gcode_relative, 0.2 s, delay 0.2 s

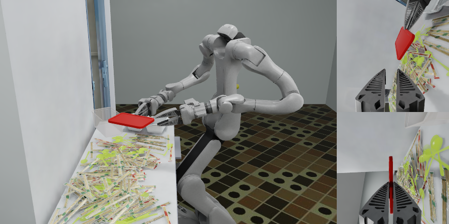R 497 -91 175, 75 66 -8, -7 -4 -100, 11. L 449 154 228, 93 -27 -23, -29 -20 -94, 40. Camera 962 1683 860, -32 -88 -34, -94 35 0

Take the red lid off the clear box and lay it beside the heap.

T1 G91 G1 X9.9 Y5.5 Z2.0 A-0.1 B0.2 C1.0 S0.0
T2 G91 G1 X0.9 Y-10.2 Z-1.2 A2.8 B-3.0 C-1.1 S39.4
